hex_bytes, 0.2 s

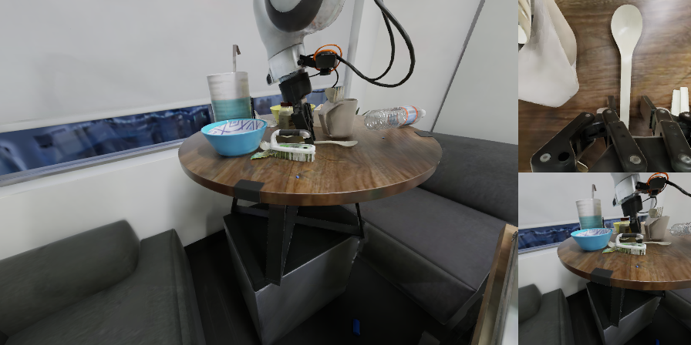R 131 154 462, 30 95 -11, -39 1 -92, 35. Camera 168, -3 47 88, 100 7 0

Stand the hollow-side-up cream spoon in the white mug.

8008008007FB7FD806FF0
